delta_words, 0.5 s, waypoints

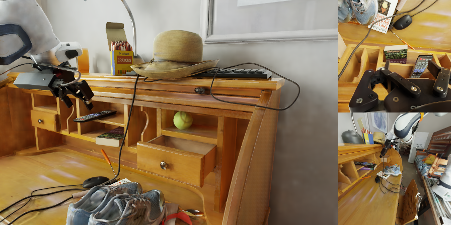R -289 135 740, 21 85 48, -91 -1 42, 86. Camera 452, 0 20 98, 100 -1 0

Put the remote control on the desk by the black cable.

R left 48 up 16 away 70 tipnear 3 tipleft 2 close 1
